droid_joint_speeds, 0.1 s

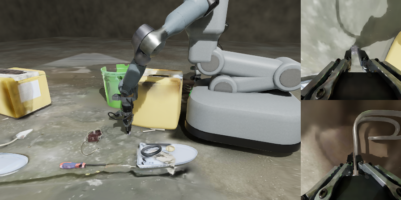R joints -105 27 22 63 10 -2 -34, 40 -651 19, 0 -1 -100, 71 -71 0, 6. L joints 16 -42 68 -76 -116 31 -33, 365 296 15, 1 0 -100, 0 -100 0, 17. Camera -60 1206 633, 28 -88 -38, -95 -30 0

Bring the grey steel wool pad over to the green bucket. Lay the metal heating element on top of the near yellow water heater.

[-0.08, -0.06, 0.06, 0.06, 0.05, 0.01, -0.02, 1.00, -0.02, 0.02, -0.01, -0.04, -0.01, 0.01, -0.02, 1.00]
